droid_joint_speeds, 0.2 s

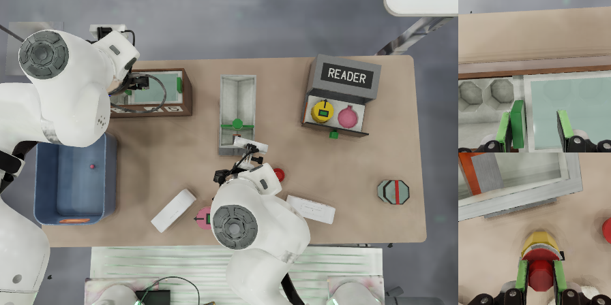R joints 21 7 24 -120 -19 131 73, 451 -24 104, 22 -6 -97, -27 -96 -1, 23. L joints -29 21 20 -93 -5 125 -8, 696 265 151, 21 0 -98, 1 -100 0, 44. Camera 457 -1 845, 8 1 -100, -2 -100 -1

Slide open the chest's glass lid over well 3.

[0.00, -0.04, 0.01, 0.06, 0.04, -0.09, -0.04, 1.00, 0.00, 0.00, 0.00, 0.00, 0.00, -0.01, 0.00, 0.47]
